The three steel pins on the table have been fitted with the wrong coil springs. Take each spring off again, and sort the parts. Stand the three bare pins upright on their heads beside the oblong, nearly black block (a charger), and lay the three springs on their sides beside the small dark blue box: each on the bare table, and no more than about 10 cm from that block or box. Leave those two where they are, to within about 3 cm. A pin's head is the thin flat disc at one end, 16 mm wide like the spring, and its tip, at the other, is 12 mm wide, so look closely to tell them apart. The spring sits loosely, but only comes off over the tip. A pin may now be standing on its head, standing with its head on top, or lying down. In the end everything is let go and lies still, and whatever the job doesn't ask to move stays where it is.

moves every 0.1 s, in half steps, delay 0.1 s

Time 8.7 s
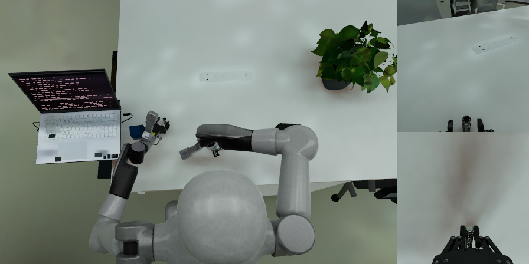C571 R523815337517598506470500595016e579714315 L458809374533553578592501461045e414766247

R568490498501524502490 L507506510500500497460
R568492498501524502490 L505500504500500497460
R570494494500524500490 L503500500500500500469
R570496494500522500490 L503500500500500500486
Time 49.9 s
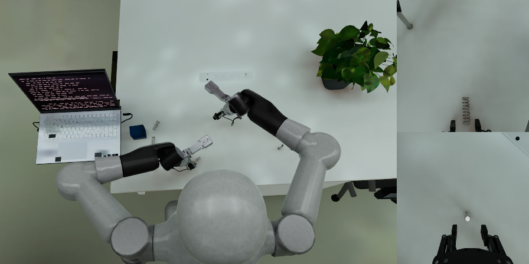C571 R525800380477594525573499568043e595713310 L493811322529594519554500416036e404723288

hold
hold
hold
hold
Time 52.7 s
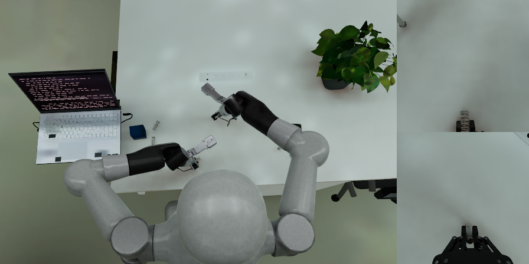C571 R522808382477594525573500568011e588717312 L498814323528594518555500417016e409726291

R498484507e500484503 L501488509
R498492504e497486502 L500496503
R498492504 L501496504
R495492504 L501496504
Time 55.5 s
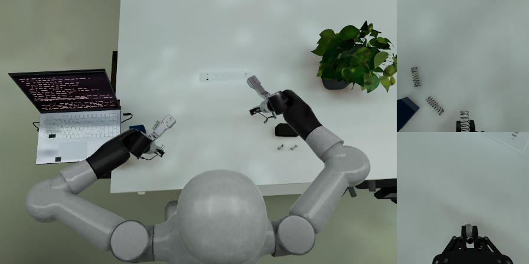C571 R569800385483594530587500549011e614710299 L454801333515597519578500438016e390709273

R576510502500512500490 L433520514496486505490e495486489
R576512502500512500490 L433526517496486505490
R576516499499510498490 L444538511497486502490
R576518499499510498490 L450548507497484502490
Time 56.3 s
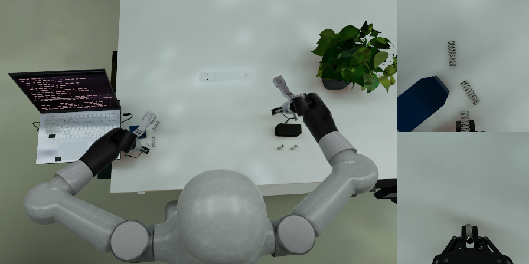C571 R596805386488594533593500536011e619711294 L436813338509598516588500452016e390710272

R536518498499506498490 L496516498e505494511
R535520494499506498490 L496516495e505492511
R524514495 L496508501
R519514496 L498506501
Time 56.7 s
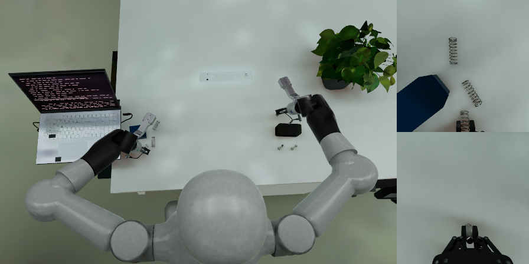C571 R602807387489594533594500533011e619712293 L435816337509598516589500454016e390710273

R518514497499504498490 L498506501
R515516497 L497508500
R509514496 L498508497
R508514497 L498508497498498501514
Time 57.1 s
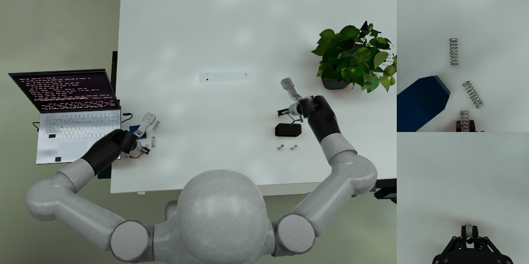C571 R605810387490594533595499531011e619713294 L435816338509598516589500454016e391710274

R508518497 L499508498498498501513
R505516496 L499506498498500501511
R502510496 L499504498
R502504496 L499504498
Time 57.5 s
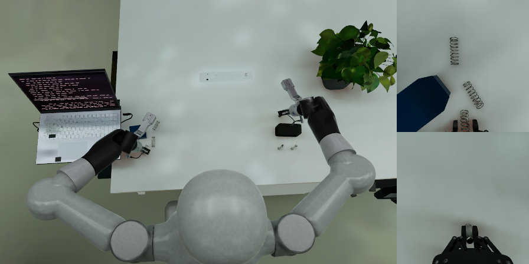C571 R606811387490594533595499531011e619714294 L435817338508598516589500454027e391710274

R502504496498500501522 L498504497
R502504496498500501522 L498504497
R503504498500502500517
hold
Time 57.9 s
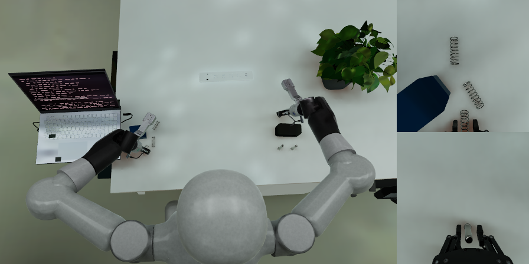C571 R606812386490594533595500531030e619714294 L435817338508598516589500454028e391710274

hold
hold
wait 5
R500474497 L500476500503500498500
R499450496 L500452500508500497500
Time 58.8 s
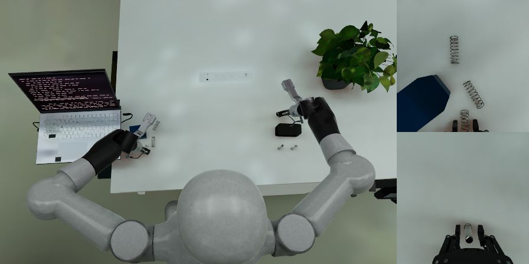C571 R606812386489594533595500531032e619713293 L435817337508599515589500454028e391710273

R504434495503498500500 L502434506511500495500
R503432488504494499500 L503430508511500495500
R507436475507490502505 L500430507511498495511
R506438468508488504505 L502430506511498495511
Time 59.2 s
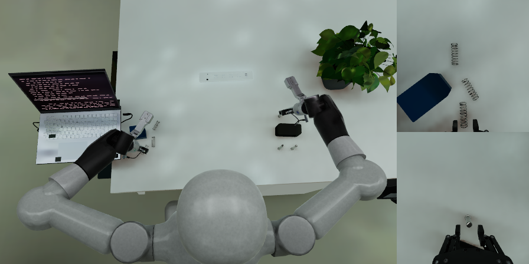C571 R606798382487593534594500535033e625708286 L435804337511597521589500454032e387707266

R512448459510490503508 L500432507511500495518
R510454453510488503506 L500434507511500495513
R510464443509488506508 L499458506508500497508
R510470443509488506505 L501482504
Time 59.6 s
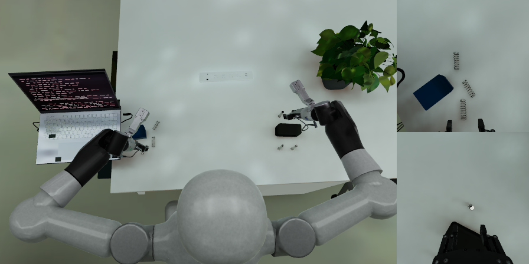C571 R608790374482591539590499543041e632706274 L435794337514595526589500454049e385705260

R512478439508488504508 L502494503
R511482437509490506506 L502494503
R510486436509490506500 L502494503
R509490434506488505500 L501496502
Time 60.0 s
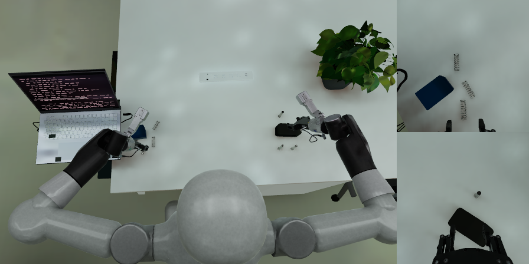C571 R610785362476587543586499551050e638707258 L435793337514595527589500454050e384704259

R506496461504494505500
R506496468505496504500 Le502486503
R503496463507492502500 Le501486504
R504498462505494504500
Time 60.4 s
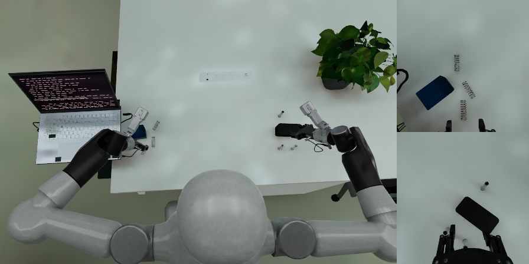C571 R611784351470584545582499557050e639710246 L435792338514595528589500454050e384703259

R502498476
R503500480501496502500
R502500479
R503502480501498502500e499492481
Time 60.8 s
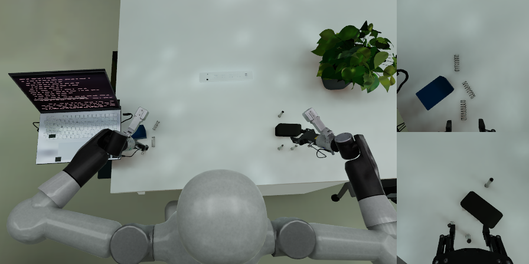C571 R611784347468583545581499559050e639711240 L435792338514595527589500454050e384703259

R500500483e498490484
R502506479500496500500
R503504483
R502502486501498502500 Le504486505
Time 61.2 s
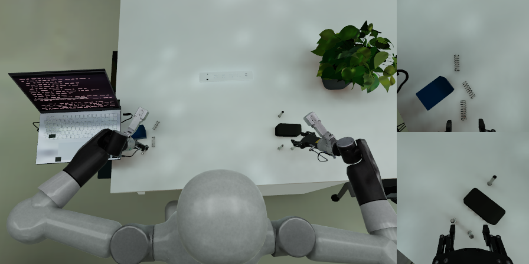C571 R612784344466582546580499561050e639710237 L435792338514595528589500454050e384702259

R501500487 Le504486505
R501502492 L500498503
L500500500
hold
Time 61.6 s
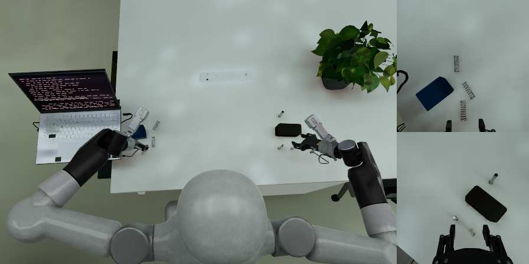C571 R612784342465582546579499561050e639710235 L435792338514595528589500454050e385701260

hold
hold
hold
hold
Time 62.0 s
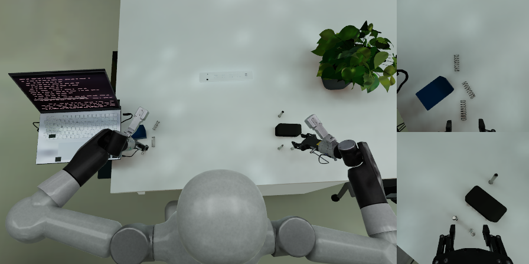C571 R612784342465582546579499561050e639710235 L435792338514595527589500454050e385701260

hold
hold
hold
hold
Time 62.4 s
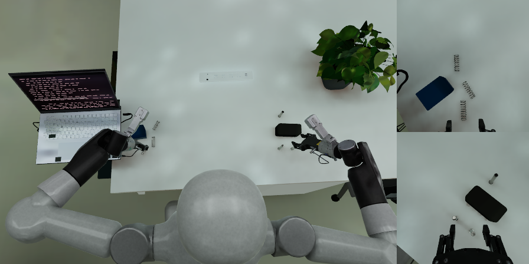C571 R612784342465582546579499561050e639710235 L435792338514595527589500454050e385701260

hold
hold
hold
hold
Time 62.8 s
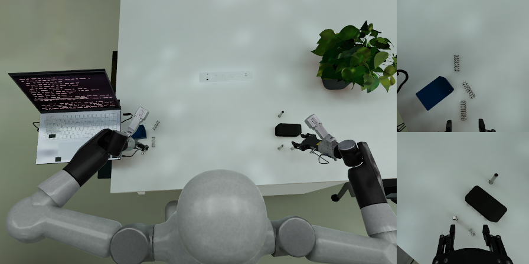C571 R612784342465582546579499561050e639710235 L435792338514595527589500454050e385701260

hold
hold
hold
hold
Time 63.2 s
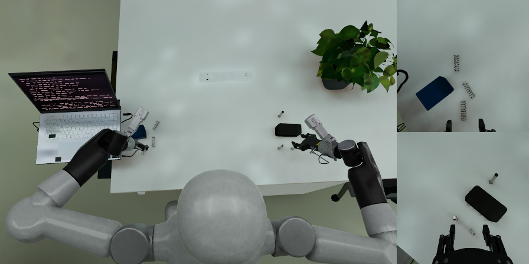C571 R612784342465582546579499561050e639710235 L435792338514595527589500454050e385701260

done
